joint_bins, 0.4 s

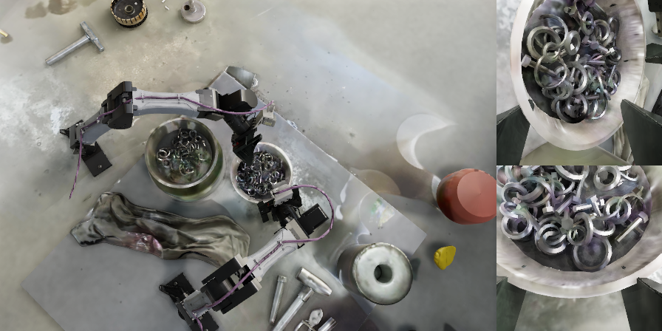R joints 0 119 81 -36 -59 -71, 418 -203 53, 14 86 -49, 98 -17 -2, 87. L joints -29 136 116 -28 40 -23, 439 -51 93, 14 -81 -57, -44 -57 70, 87. Camera 246 -290 1242, 14 18 -97, 81 -59 1

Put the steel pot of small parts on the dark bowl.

127 126 129 125 131 129 255 129 127 132 124 126 129 255
